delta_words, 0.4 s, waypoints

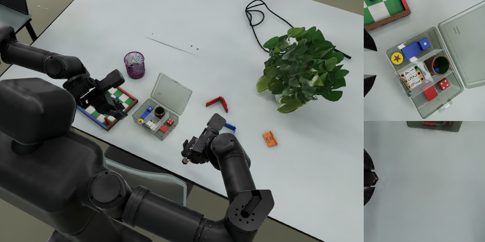R 32 1144 531, -21 95 25, 82 31 -48, 21. L -225 1109 701, 44 88 17, 40 -3 -92, 30. Camera 1236, 0 86 51, 100 0 0

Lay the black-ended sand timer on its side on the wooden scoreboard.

R left 90 up 19 away 64 tipnear 1 ccw 7 tipleft 19 close 11 L right 41 near 54 tipaway 3 cw 6 tipright 6 close 1
